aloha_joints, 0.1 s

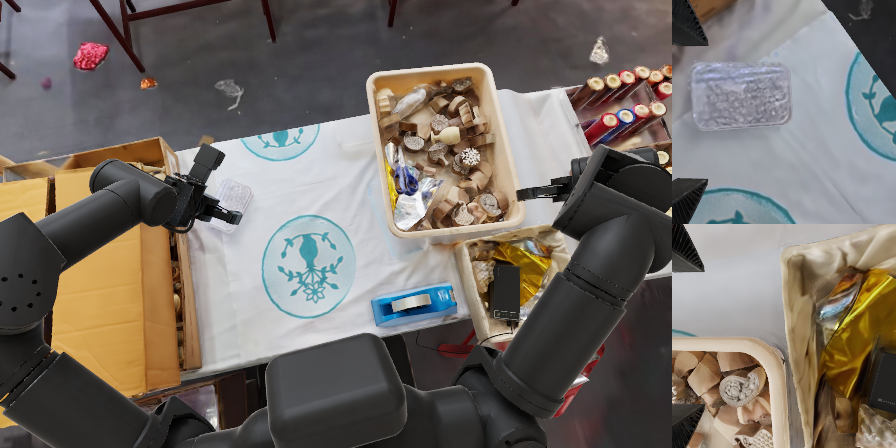R joints 50 -146 32 -80 36 -14 -41, 405 -556 129, 23 15 -96, 4 98 17, 108. L joints 53 147 32 -98 122 37 5, 499 213 139, 23 -14 -96, -59 -81 -2, 108. Camera 142 -19 1119, 26 -4 -96, -16 -99 0
[0.925, 2.559, 0.556, -1.711, 2.130, 0.638, 0.094, 1.00, 0.878, -2.554, 0.555, -1.391, 0.621, -0.245, -0.712, 1.00]

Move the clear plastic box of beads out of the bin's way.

[0.924, 2.600, 0.524, -1.690, 2.153, 0.630, 0.125, 1.00, 0.878, -2.554, 0.555, -1.391, 0.621, -0.245, -0.712, 1.00]
